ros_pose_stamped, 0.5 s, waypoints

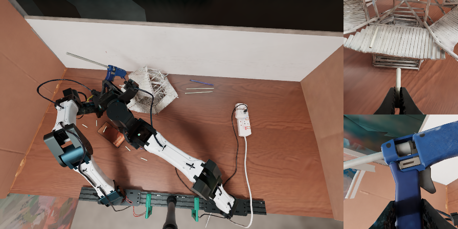R 390 268 411, 84 54 4, 24 -30 -92, 23. L 444 352 140, 48 -72 -50, -83 -55 0, 3. Camera 66 9 914, 40 3 -92, 7 -100 0
right_pose: {position: {x: 0.3903, y: 0.2683, z: 0.4111}, orientation: {x: -0.662, y: 0.207, z: -0.461, w: 0.554}}
right_gripper: {position: 0.0233}
left_pose: {position: {x: 0.4438, y: 0.3522, z: 0.1404}, orientation: {x: 0.763, y: -0.411, z: 0.440, w: 0.235}}
left_gripper: {position: 0.0033}

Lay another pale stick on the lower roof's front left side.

right_pose: {position: {x: 0.3900, y: 0.2677, z: 0.4128}, orientation: {x: -0.664, y: 0.206, z: -0.462, w: 0.551}}
right_gripper: {position: 0.0000}
left_pose: {position: {x: 0.4836, y: 0.3290, z: 0.1604}, orientation: {x: 0.731, y: -0.431, z: 0.458, w: 0.265}}
left_gripper: {position: 0.0000}
